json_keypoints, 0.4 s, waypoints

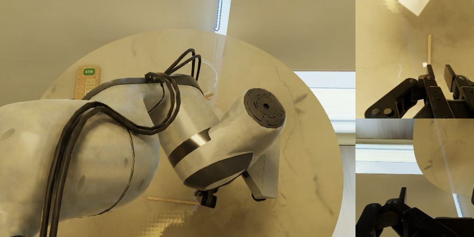R 342 -362 376, 45 1 -89, -1 100 1, 87. L 330 -50 104, 2 22 -98, -99 17 2, 21. Camera -3 -2 958, 51 0 -86, 0 -100 0
{"right": {"points": [287.4, -362.7, 483.1, 342.4, -415.4, 375.9, 341.3, -307.9, 376.5]}, "left": {"points": [327.8, -76.2, 221.2, 310.0, -46.3, 104.4, 350.8, -53.4, 103.8]}}

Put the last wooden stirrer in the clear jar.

{"right": {"points": [287.4, -362.7, 483.1, 342.4, -415.4, 375.9, 341.3, -307.8, 376.5]}, "left": {"points": [327.6, -96.4, 167.8, 312.0, -51.6, 55.6, 353.8, -56.4, 55.8]}}
